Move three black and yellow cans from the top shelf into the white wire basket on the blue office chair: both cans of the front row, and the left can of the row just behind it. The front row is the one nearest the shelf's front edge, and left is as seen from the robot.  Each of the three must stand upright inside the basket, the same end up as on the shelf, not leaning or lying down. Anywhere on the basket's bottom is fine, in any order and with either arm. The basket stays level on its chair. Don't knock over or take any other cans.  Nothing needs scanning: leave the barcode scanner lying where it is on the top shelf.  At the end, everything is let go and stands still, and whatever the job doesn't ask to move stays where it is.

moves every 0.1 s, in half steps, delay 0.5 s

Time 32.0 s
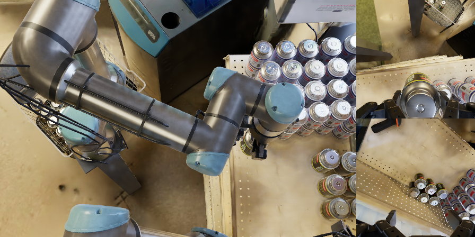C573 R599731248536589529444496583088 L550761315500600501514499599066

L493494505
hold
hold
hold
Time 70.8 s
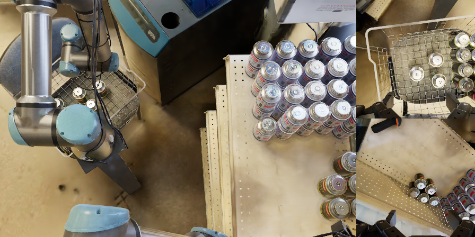C573 R599731248536589529444496583087 L398916440500600500420500440088

hold
hold
hold
hold
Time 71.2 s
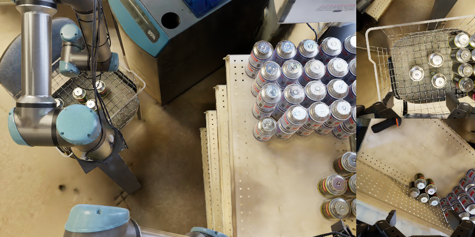C573 R599731248536589529444496583087 L398916440500600500420500440088

done
